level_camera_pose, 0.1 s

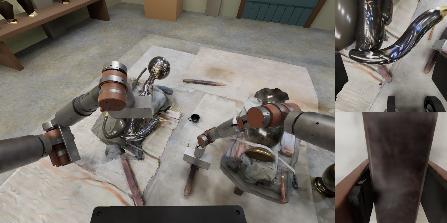R 157 920 376, 0 100 -1, 92 -1 -40, 32. L -125 492 388, -1 97 26, 100 1 0, 72. Base. Camera 950, 0 75 66, 100 0 0
R539730344500600499592499460032 L469623347499597526600501500072 B500500500

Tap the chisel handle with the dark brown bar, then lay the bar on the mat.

R539730344500600499592500460000 L469623347500596526600500500072
